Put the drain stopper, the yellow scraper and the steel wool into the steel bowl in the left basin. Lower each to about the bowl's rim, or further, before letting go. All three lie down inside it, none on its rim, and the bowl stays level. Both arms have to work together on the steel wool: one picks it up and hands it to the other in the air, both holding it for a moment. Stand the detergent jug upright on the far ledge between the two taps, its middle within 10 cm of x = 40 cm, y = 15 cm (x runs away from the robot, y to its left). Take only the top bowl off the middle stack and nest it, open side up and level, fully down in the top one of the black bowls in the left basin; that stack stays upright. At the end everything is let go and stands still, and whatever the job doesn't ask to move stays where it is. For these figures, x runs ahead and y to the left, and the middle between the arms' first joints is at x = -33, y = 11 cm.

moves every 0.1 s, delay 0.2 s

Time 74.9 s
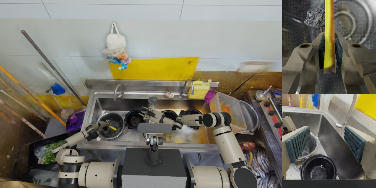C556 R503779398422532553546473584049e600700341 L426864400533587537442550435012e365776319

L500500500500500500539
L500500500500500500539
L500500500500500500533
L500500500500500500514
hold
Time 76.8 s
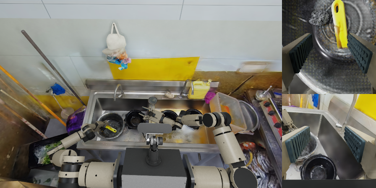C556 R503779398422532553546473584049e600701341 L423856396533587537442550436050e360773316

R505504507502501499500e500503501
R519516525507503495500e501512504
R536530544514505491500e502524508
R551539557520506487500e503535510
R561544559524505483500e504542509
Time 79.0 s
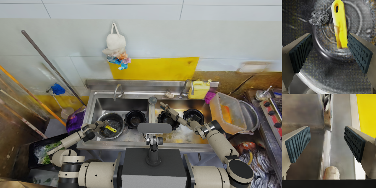C556 R547815433432510573493401507049e606752342 L423856396533587537442550435050e360773316

R491502509
R490501509
R491502508
R492502507
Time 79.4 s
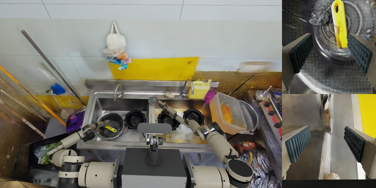C556 R543816438432510573493401507049e608758340 L423856396533587537442550435050e360773316

R493502506
R495502505e504518491
R498500503500500500460e497508496
R499500501500500501460
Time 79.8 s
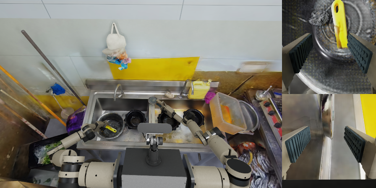C556 R540817441432511572492401507049e612768336 L423856396533587537442550435050e360773316

R499500500500500501462
R500500500500500500481
R500500500500500500486
R500500500500500500486
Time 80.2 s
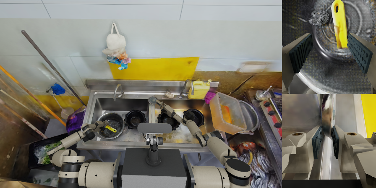C556 R539817441432510572493401507015e611770335 L423856396533587537442550435050e360773316

R500500500500500500486
R500494500
R501488499
R502487498
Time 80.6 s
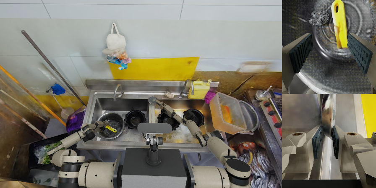C556 R539816441432510572493401508015e611768335 L423856396533587537442550435050e360773316

R500484500
R500485500
R501486499
R500492500
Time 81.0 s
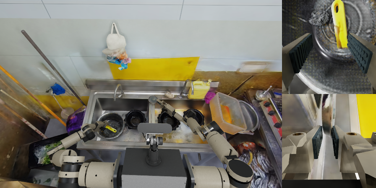C556 R540810441432511572493401508014e606755341 L423856396533587537442550435050e360773316

R499498500
hold
hold
hold
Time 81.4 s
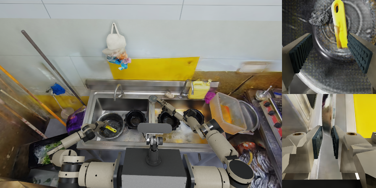C556 R540808441432511573493401508014e604750342 L423856396533587537442550435050e360773316

R494495496501499500490e497495501
R478481483503494501490e489482502
R457464463504489503490e481468503
R439452441505484506490e477459501
R431445425505481509490e477460498
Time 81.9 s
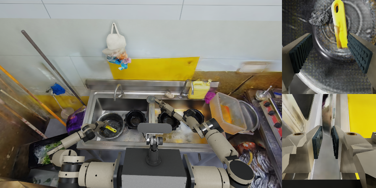C556 R530800432425507566494400503014e600743342 L423856396533587537442550435050e360773316

R440449423503482509490e481464496
R463465448502488506490e489477497
R486486480501496503490e496491498
R498497498
